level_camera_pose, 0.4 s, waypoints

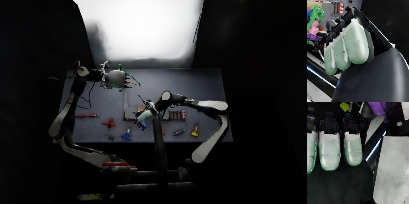R -36 1087 432, 0 100 2, 69 -2 73, 17, tips 31 87 67, 35 48 73, 15 70 -3, 30 67 -19, 44 66 -31. L -170 919 576, 10 96 28, 100 -9 -4, 85, tips 3 -131 86, 2 -22 91, 16 -80 19, 36 -79 13, 54 -79 7. Camera 1203, 2 89 46, 100 -2 0
R491772358500600502569498573017t500500500i500500500m500500500r500500500l500500500 L458730394510596528600491496085t500500500i500500500m500500500r500500500l500500500

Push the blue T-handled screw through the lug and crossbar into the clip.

R492769358500600502569498573024 L458732392510596527600491496089t500501500
